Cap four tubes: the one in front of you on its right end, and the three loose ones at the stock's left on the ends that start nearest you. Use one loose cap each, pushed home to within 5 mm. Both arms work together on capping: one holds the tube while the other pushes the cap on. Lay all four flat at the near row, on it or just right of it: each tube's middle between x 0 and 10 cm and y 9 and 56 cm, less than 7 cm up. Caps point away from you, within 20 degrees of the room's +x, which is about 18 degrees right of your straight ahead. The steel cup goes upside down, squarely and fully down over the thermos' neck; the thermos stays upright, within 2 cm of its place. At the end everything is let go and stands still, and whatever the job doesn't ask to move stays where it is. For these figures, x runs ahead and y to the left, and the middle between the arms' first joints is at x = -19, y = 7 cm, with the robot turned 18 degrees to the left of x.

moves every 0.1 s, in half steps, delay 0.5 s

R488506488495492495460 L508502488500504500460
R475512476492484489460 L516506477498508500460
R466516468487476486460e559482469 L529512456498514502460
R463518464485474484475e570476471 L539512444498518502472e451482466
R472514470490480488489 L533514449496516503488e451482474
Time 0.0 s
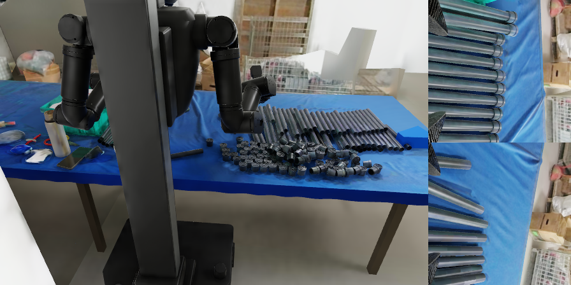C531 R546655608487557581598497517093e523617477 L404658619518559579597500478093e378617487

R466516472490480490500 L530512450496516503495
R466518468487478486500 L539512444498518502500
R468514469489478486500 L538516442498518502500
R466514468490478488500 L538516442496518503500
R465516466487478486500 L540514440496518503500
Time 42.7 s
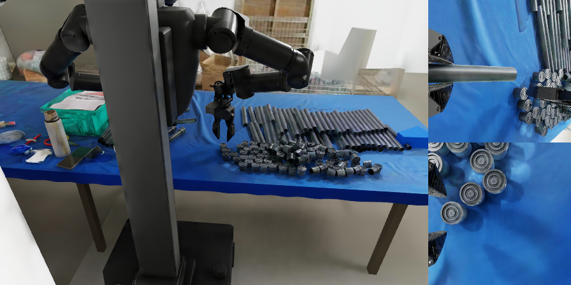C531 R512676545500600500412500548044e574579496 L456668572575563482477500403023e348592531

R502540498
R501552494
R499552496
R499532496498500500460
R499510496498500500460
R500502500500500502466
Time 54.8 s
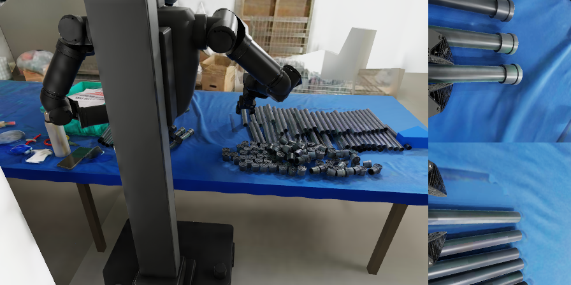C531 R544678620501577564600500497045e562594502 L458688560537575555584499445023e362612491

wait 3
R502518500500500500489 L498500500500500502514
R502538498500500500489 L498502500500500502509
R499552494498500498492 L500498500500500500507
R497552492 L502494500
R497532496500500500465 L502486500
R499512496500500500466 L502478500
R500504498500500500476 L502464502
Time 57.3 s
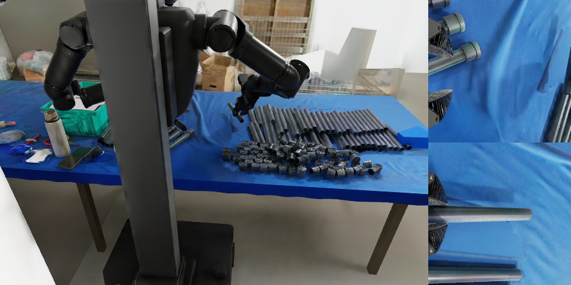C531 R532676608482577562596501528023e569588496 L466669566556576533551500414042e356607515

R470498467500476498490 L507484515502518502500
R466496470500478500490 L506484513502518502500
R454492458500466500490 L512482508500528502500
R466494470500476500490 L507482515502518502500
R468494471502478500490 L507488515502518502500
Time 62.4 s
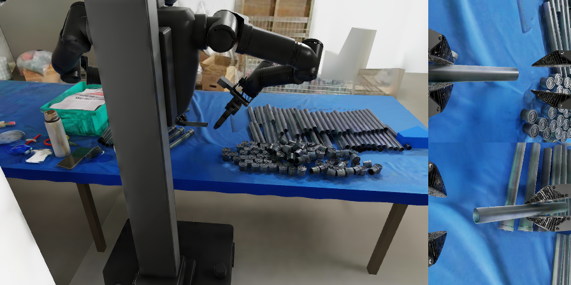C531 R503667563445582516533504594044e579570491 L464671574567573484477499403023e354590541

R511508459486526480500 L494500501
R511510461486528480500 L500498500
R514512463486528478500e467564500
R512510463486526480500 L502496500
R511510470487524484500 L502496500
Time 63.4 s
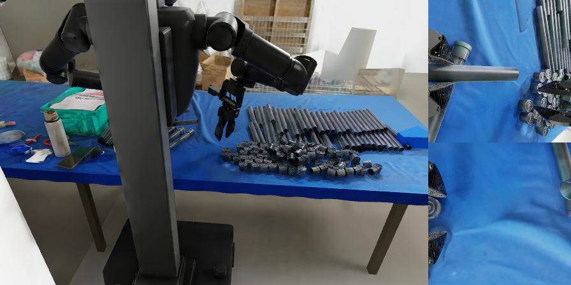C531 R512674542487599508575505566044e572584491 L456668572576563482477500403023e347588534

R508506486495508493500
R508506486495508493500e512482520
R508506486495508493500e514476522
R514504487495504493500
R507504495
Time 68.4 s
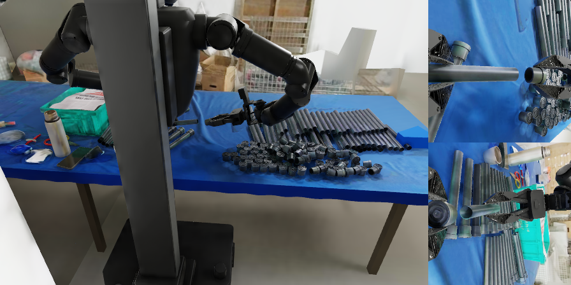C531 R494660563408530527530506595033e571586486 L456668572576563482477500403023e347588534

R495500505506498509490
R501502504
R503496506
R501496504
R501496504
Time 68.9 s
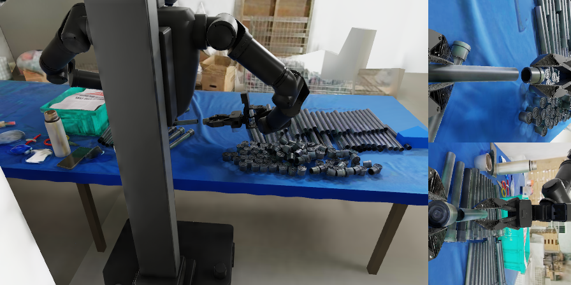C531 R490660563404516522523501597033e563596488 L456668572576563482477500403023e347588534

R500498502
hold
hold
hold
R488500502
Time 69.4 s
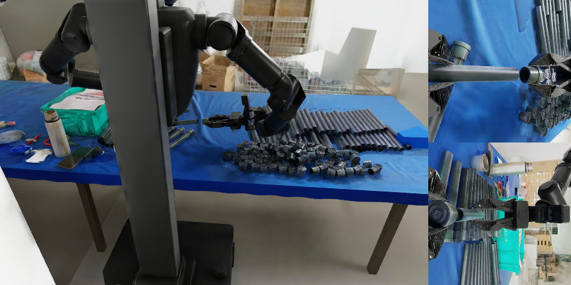C531 R491660564404515523523501597033e560598489 L456668572576563482477500403023e347588534

R478500504
R480500502
R484502501
R484506501
R484504499
R486504499
R486504501
R488504500
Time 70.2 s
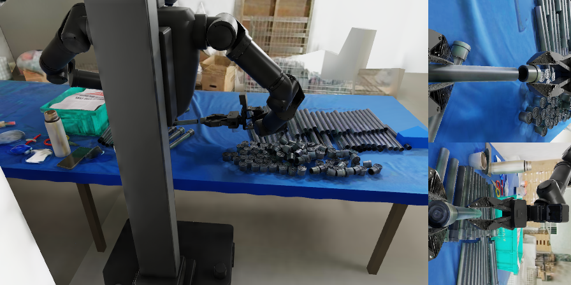C531 R487660565404515523523500597033e560599489 L456668572576563482477500403023e347588534

R487504498
R489506498
R487504498
R492504499
R495502497
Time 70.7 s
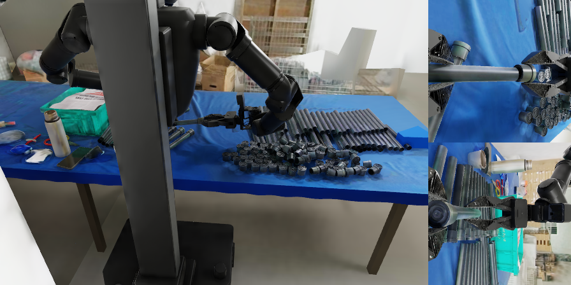C531 R484660566404515523523500597033e559599490 L456668572576563482477500403023e347588534

R495502497
R495502497
R495502497
R495502497
R495502497
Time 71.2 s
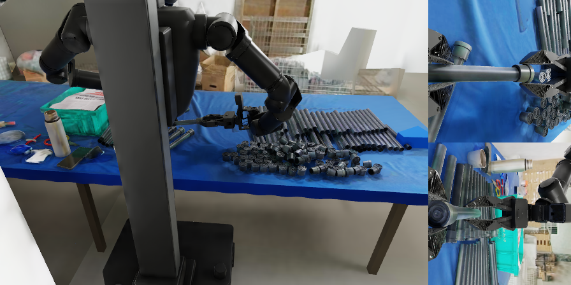C531 R484661566404515523523500597033e559600490 L456668572576563482477500403023e346588534

R495502497
R501500496
R507500493
R507500493
R503502495
R501504496
R499504496
R496504499
R494504499
R491504497
R493502497
R495502497
R495502497
R495502497
R496502499
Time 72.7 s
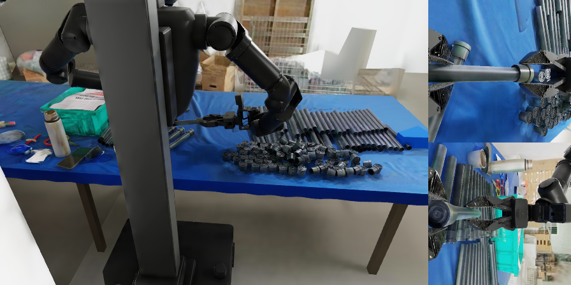C531 R484661566404515523523500597033e559600490 L456668572576563482477500403023e347588534

R502500500
hold
hold
hold
hold
R492504503
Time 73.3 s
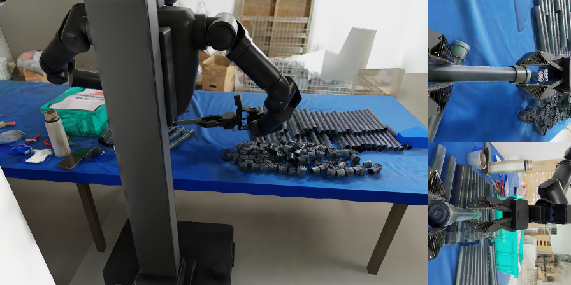C531 R483661566404515523523500597033e558600490 L456668572576563482477500403023e347588534

R481506506
R475504507
R474502505
R476502504
R478500504
R484500503
R488498500 L504498499
R494496499502500500514 L506496497
R499494496502498500513 L508496497
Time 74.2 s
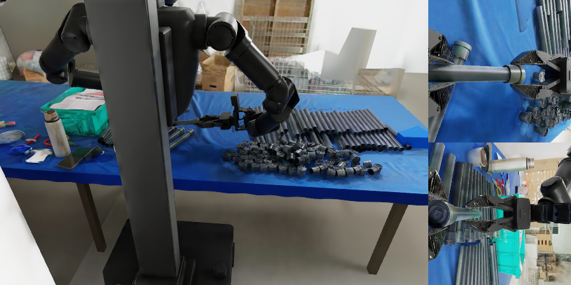C531 R478662567404516523523501597033e557601491 L455668572576563482477500403023e346588534

R511492494500498502511 L508496497
R525494491500500502505
R547492489
R565488486
R547492491
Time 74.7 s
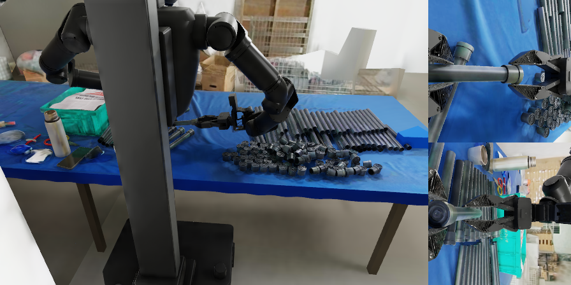C531 R477662567404516523523500597040e557601491 L455668572576563482477500403023e346588534

R545492490 L503502495498492502490
R556486486 L505504493498486502490
R548492493 L503502491500492502490
R528496495 L504506489499482504490
R523494494 L510510486499468504490
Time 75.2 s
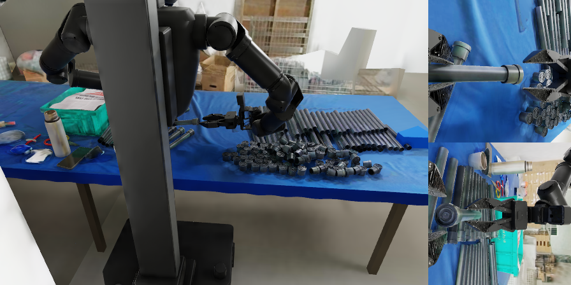C531 R488660565404516523523500597044e560599489 L456668572576563482477500403023e346588534

R520496496 L511512472497464505490
R508498501 L513512471497462505490
L515510473497462505490
L515510471497462505490
L517508470497462505490
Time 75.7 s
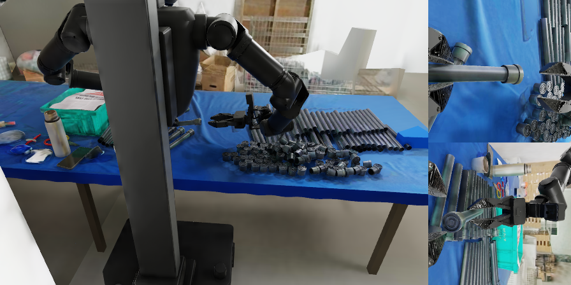C531 R497658562404515523523500597044e563596488 L458670570576565498499499400023e345590530

L519508470497464505490
L519508472497464505490
L518510474497462505490
L520510474497462505490
L519510472497462505490
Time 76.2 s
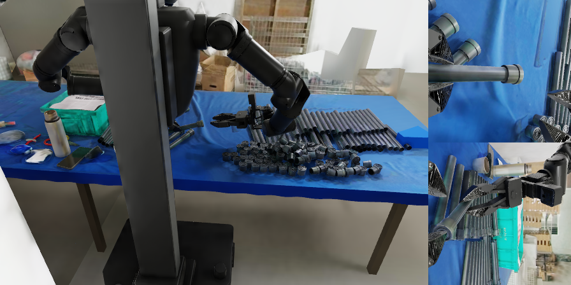C531 R498658562404515523523500597044e563596488 L461673565569569521531498405023e345595521

L519510472496462503490
L519512470496460503490
L514522475497466505490
L512528477496474503490
L504532491498484502490
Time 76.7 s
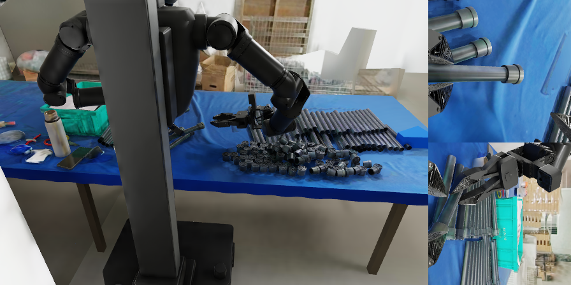C531 R498658562404515523523500597044e563596488 L465676559552573544565499424023e354606509

L501530494498494502490
L498526498
L500520498
L499518496
L498516498
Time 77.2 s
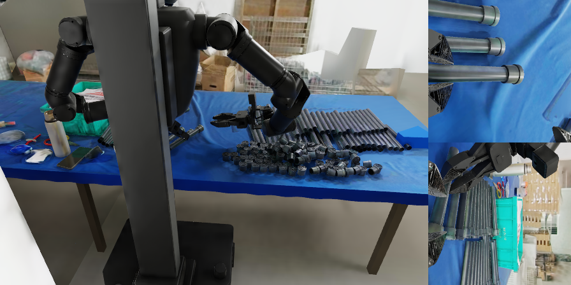C531 R498658562404515523523500597044e563596488 L468681554539575554581499442023e364613499

L498518498
L498518498
L498514498
L498508498
hold
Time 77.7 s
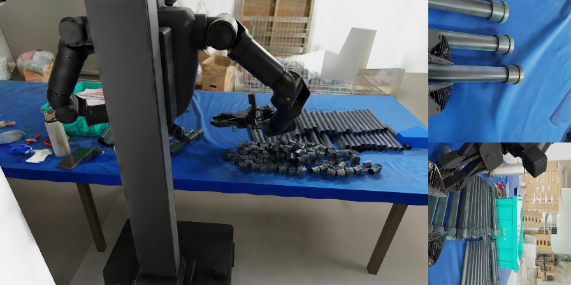C531 R498658562404515523523500597044e563596488 L468685554539575554581499442023e365614497

hold
hold
hold
hold
L498502498500498500514
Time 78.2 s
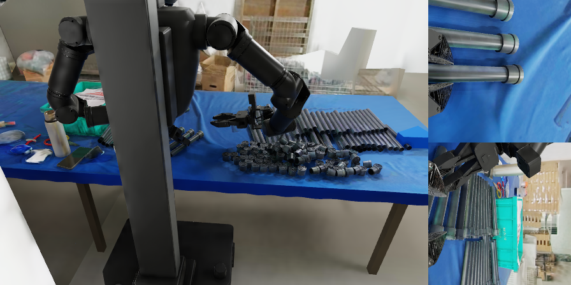C531 R498658562404515523523500597044e563596488 L468687554539575554581500442023e366614497

L500502498500498500509
L502500498500500500507
L502496502
L502482500
L502468502
L490452502502496498500
L477444498504494499500
Re502498500 L483464495e479490498
Re502498500 L495486497e486494515
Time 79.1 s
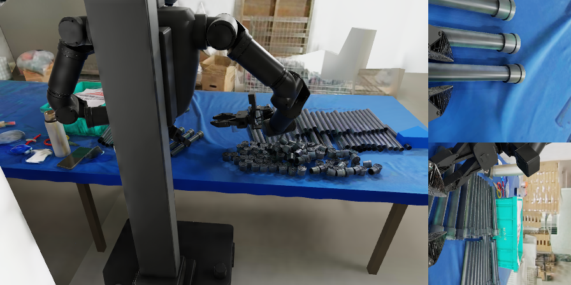C531 R498658562404515523523500597044e563596488 L468686553538575554581500442031e365614497

L472486493506492497500
L445478488509486496500
L440482474508486499500
L438484475508486499540
L437484475509486496540
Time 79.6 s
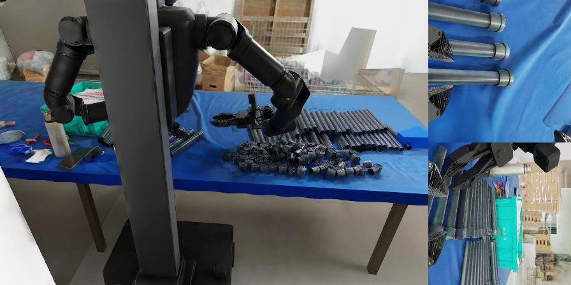C531 R498658562404515523523500597044e563596488 L466678553537574556583500444031e361612495

L428488472509484496540
L451492478506490497529
L453494478506490499517
L440486482509484496509
L430492470509484496500
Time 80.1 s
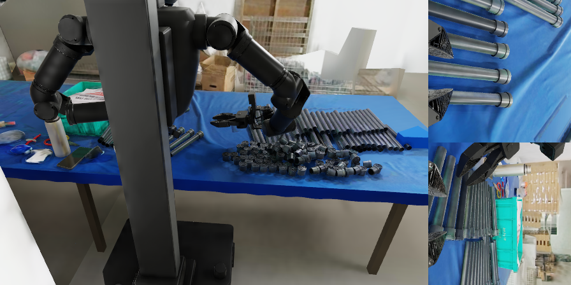C531 R498658562404515523523500597044e563596488 L449672550530566569590503457063e350605489

L449498477506490501500
L449504477504490501500
L438496483509484496500
L424504475510484498500
L450506481506490499500
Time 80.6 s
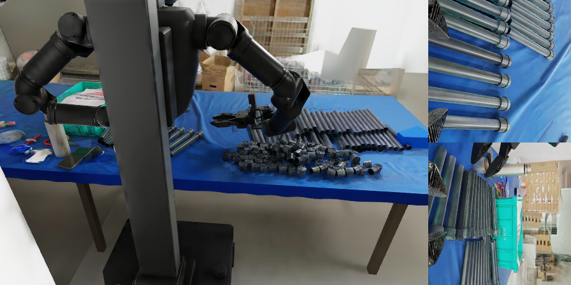C531 R498658562404515523523500597044e563596488 L436668546524559577595502468087e343598483

L450506481506488499500
L436502483510484498500
L426510475510484498500
L448508483506490499500
L452506484506490501500
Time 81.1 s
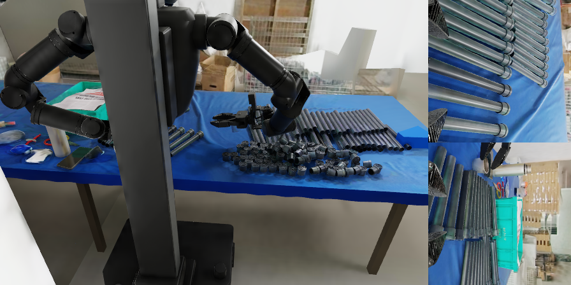C531 R498658562404515523523500597044e563596488 L423669541517554583598503478087e339592478

L447500487508488499500
L448508483506488499500
L459504487506490499500
L468502490504492499500
L481502493
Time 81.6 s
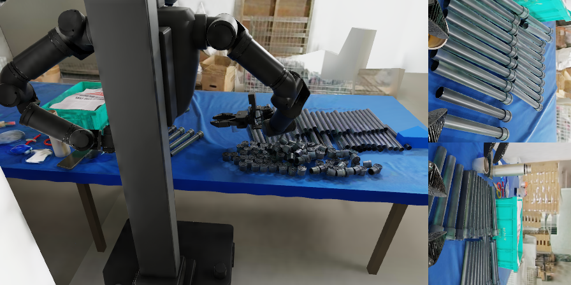C531 R498658562404515523523500597044e563596488 L409668538508546589600501491087e338589475

L485502497502496500500
L483500497504496499500
L483500495504496499500
L483500495502496500500
L483500497502494500500
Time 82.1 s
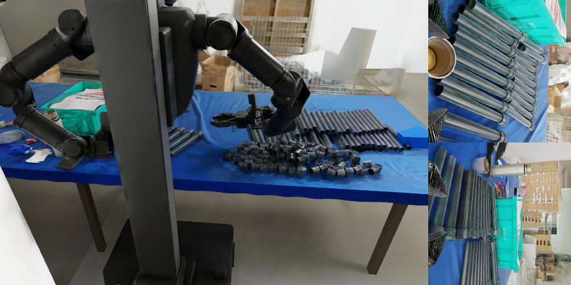C531 R498658562404515523523500597044e563596488 L399670534501542591600501498087e338589472

L483500497
L487500496502496500500
L491500497e505498485
Le504498487
hold
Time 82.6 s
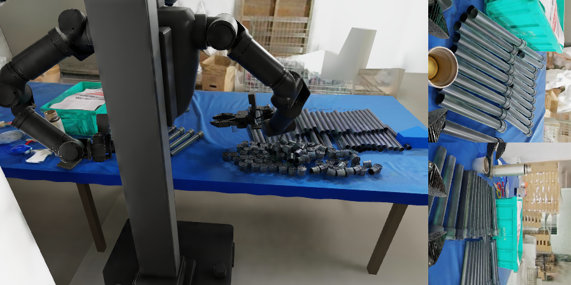C531 R498658562404515523523500597044e563596488 L396670533499540592600500501087e339589471

hold
hold
L500514510506500499500
L501530518510500500500
L499542529514500501500
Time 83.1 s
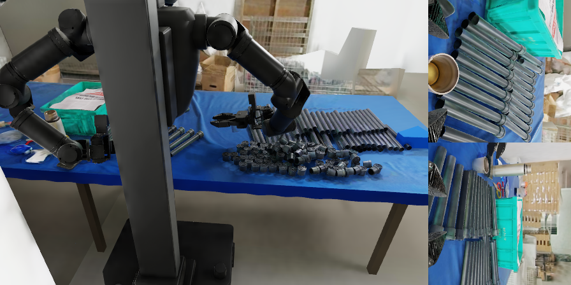C531 R498658562404515523523500597044e563596488 L394670533497539592600500503087e340590469

L500546533516500501500
L497546529514498501500
L497542527513498502500
L499524516506500501460
L499508508502500500460
L498500502500500500460
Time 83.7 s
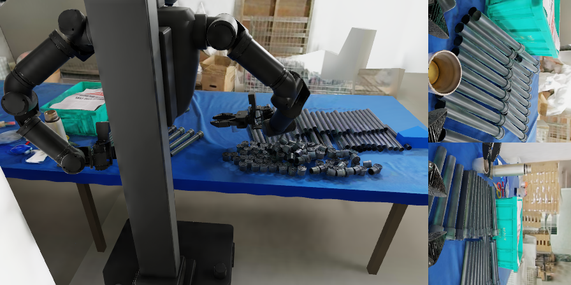C531 R498658562404515523523500597044e563596488 L394677537498531595600499502087e347596469

L500500502500500500460
L500500500500500500460
L500500500500500500460
L500480500500500500460
L500460500
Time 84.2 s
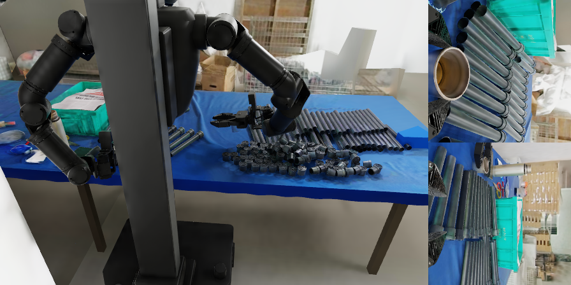C531 R498658562404515523523500597044e563596488 L394683541497526597600500503060e354603470

L500448500
L500446500
L500466500
L500488500
hold
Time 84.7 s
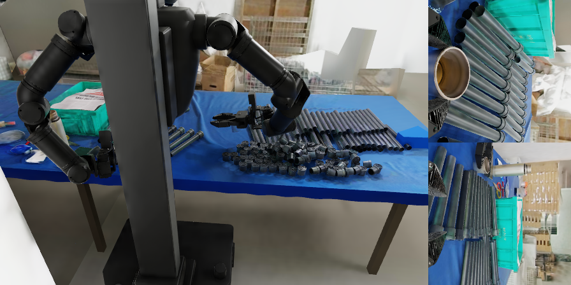C531 R498658562404515523523500597044e563596488 L394679541497526597600500503060e352601470

hold
L499494506503502508490
L498492511505504515490
L497488517507504525490
L498484521510506533490
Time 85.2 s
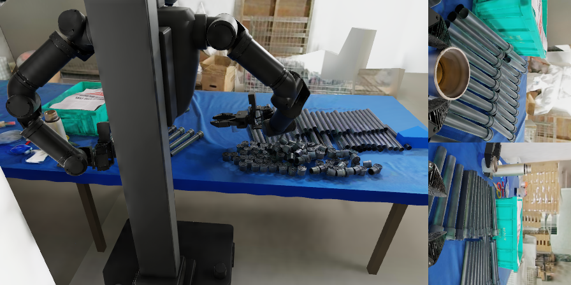C531 R498658562404515523523500597044e563596488 L394673541498526597600501502060e346596470

L498482523510508535490
L496482523511508537490
L496480525511508537490e496490489
L498480525511508537490e499490482
L494482521511506537490
L496482523511508537490
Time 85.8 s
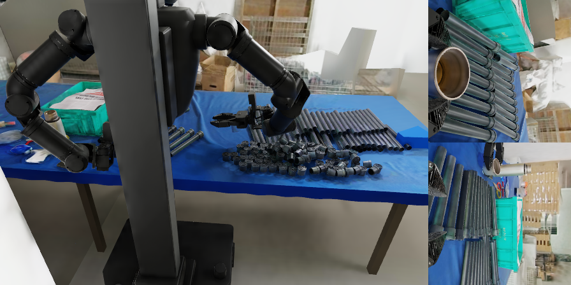C531 R498658562404515523523500597044e563596488 L394670545498518598596528497060e345595470

L498482523511508537490
L498480523510508535490
L498480523510508535490e500496490
L498480525513508536490e502496487
L496484521511506537490
